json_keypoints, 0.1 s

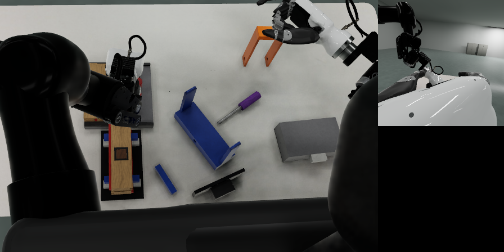R 474 -75 311, -9 98 15, 99 7 12, 56, tips -36 107 225, -28 178 203, -40 120 159, -60 125 150, -80 130 142. L 466 156 65, 6 -37 -93, 100 3 5, 21, tips 36 125 222, 32 164 207, 41 123 159, 61 128 151, 82 134 144. Camera 5 181 879, 39 -16 -91, -6 -99 14
{"right": {"points": [484.6, -193.4, 293.3, 436.8, -77.8, 306.8, 511.8, -72.6, 315.8], "thumb": [-35.7, 107.0, 224.7], "index": [-28.0, 177.6, 203.3], "middle": [-39.6, 120.0, 158.7], "ring": [-60.1, 125.1, 150.1], "little": [-80.3, 130.0, 142.2]}, "left": {"points": [458.7, 200.2, 176.4, 486.5, 156.4, 66.3, 445.8, 155.1, 64.1], "thumb": [36.2, 125.4, 221.7], "index": [32.0, 163.7, 207.2], "middle": [40.9, 122.6, 159.0], "ring": [61.3, 127.7, 150.8], "little": [81.6, 134.4, 144.4]}}

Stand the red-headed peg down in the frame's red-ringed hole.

{"right": {"points": [484.5, -193.4, 293.5, 433.9, -77.9, 306.6, 514.6, -72.4, 316.2], "thumb": [-35.7, 107.8, 224.6], "index": [-28.1, 177.1, 203.4], "middle": [-39.5, 120.0, 158.6], "little": [-80.2, 129.9, 142.1]}, "left": {"points": [458.6, 200.2, 171.5, 475.9, 156.0, 60.8, 455.9, 155.4, 59.7], "thumb": [36.2, 125.2, 221.8]}}
